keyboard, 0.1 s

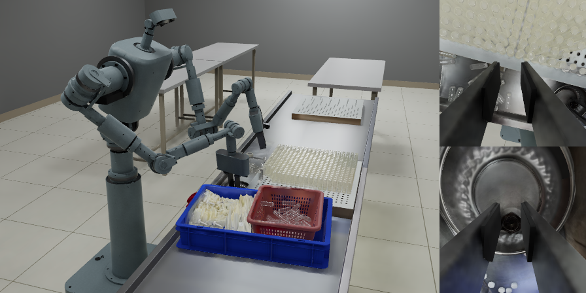R 66 877 1856, 8 99 11, 81 0 -58, 23. L 203 736 2037, 26 97 -2, -9 0 -100, 24. Camera 889, 0 34 94, 100 0 0

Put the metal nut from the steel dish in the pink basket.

R> d1 r13 s4 e1 x23
